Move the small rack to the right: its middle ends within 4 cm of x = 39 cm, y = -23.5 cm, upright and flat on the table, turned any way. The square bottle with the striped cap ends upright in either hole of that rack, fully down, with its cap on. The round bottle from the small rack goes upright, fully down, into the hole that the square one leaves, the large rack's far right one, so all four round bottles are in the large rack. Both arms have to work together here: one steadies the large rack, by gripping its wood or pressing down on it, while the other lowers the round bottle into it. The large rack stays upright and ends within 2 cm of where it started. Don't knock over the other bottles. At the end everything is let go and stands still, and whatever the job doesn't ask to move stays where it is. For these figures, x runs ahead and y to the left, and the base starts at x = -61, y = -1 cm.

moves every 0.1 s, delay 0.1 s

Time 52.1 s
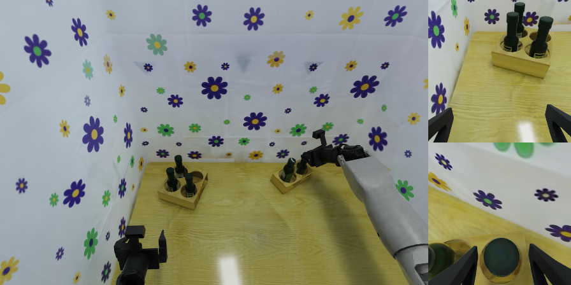C542 R601668412468565569590499543050e610629266 L449661322497539592600501503089e461645164 E500542

R499498505
R499497503
R500497502
R500497502
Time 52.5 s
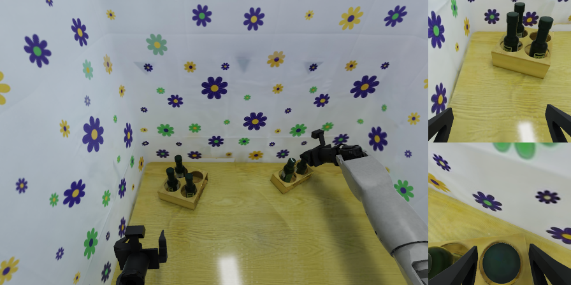C542 R601668413468565569591499543050e610629267 L449661322497539592600501503089e461645164 E500542

R499497502
R500497502
R500498502
hold
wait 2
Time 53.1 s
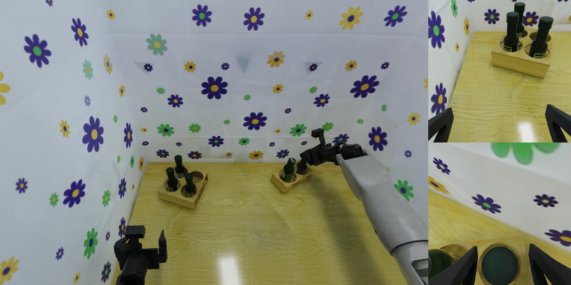C542 R601667413468564570590499543050e610629268 L449661322497539592600501503089e460646165 E500542

hold
R500500499500500499465 L503504512499503500460
R500500499500500499465 L506508524498506500460
R500501499500500500477 L507508534498507500460
R501501500500500500484 L507505537499507500460
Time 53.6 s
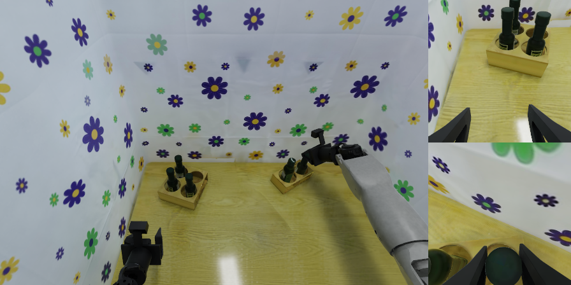C542 R601667413469564570590498543031e610629268 L451664329503542591600501497039e457648171 E500542

R500500500500500500484 L508507537499507500462
R500499500500500500484 L508509536499508500477
R500485500 L507508535498507501500
R500471501 L506507534498507501500
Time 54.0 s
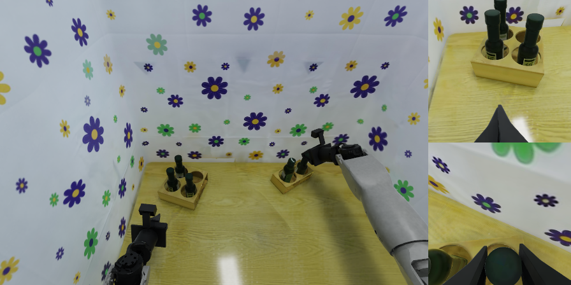C542 R601667413469565569591498542031e610629267 L454668342512544589599500487000e452652184 E500542

R499472502 L504503523499505500500
R501464505 L503504523500504500500
R502459504 L506508526499505500500
R501465504 L505508521498505500500
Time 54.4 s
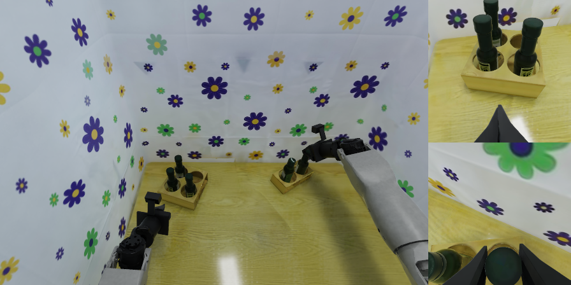C542 R600659412469567567590499543031e611628268 L457672352518546587598500479000e448654195 E500542

R493471508503499501490 L504502525499505500500
R486479509501498500490 L505503530499506500500
R474485511501497500490 L506512534498506501500
R464484515502496501490 L506509536499506501500
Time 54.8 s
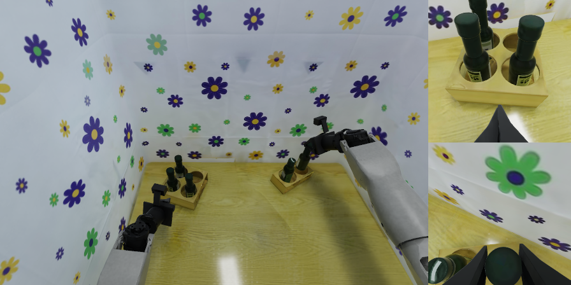C542 R596651415468566568590498544031e610626271 L460675364526549583596499471000e444654209 E500542

R459486514502495502490 L505511532500505500500
R460489512501495501490 L505514528499505500500
R462490507501495501490 L503518519
R464489504502496501490 L503520513
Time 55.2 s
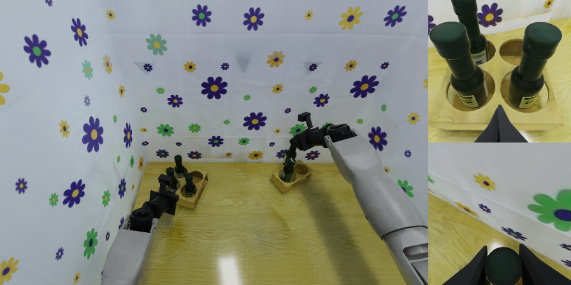C542 R580650418463566565586499550031e605626274 L462680374531549582594499465000e443653218 E500542

R463490500502496501490 L501515507
R462492497501496500490 L501512502
R461494495501496500490 L502507500
R461494494501496501490 L502505500
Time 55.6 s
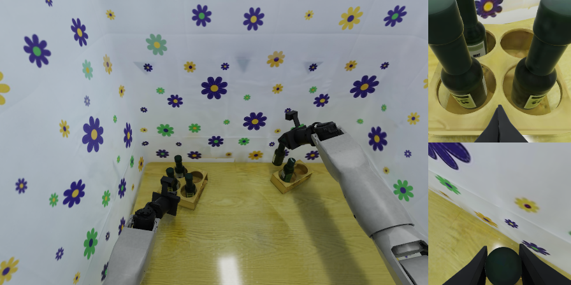C542 R568649417461566564584498554031e601627275 L462685374531549581594499465000e443653221 E500542

R461496494501496501490 L501505500
R461496494500496501490 L501506500
R462496494501496501490 L501507500
R461494495501495501490 L501508499
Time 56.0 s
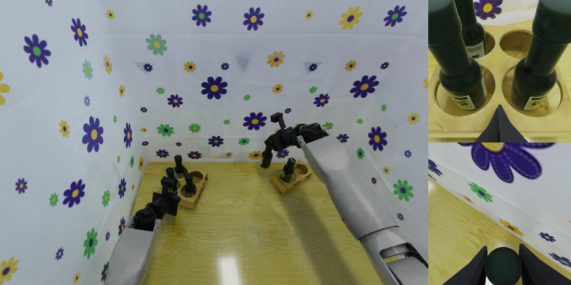C542 R554649414457566562581499558031e596629275 L462685375531548582594499465000e443653221 E500542

R461494494501495500490e490501502 L501511496
R462494495501496500490 L501512494
R462491496502496501490 L500514492
R461489497502496502490 L500517491
